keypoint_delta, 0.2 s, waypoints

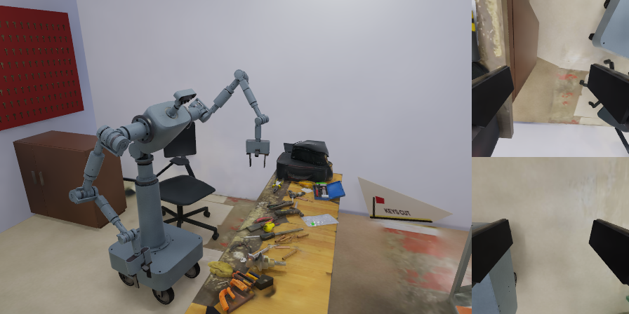R -536 1282 1431, 9 99 -8, -48 -2 -87, 88. L 147 773 1962, 1 100 0, -98 1 19, 88. Base. Camera 867, 0 34 94, 100 0 0

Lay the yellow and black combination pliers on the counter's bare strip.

R500500500 L500500500504500499495500500 B509500495
